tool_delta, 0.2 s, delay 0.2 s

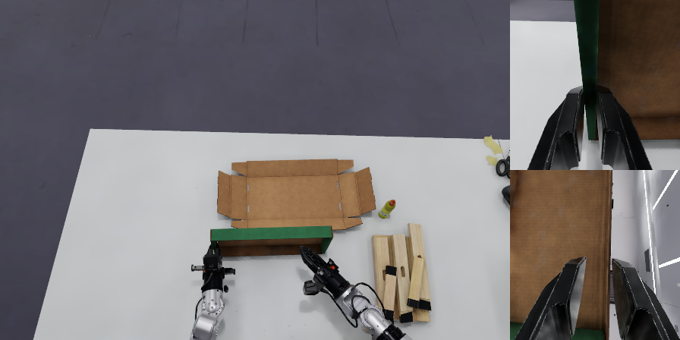R 109 989 257, -66 7 75, 1 -99 10, 21. L -131 1050 289, -5 28 96, 100 1 5, 9. Camera 1137, -2 89 45, 100 2 0

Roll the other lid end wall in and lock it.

R478503461501496500501 L549442469521505486491
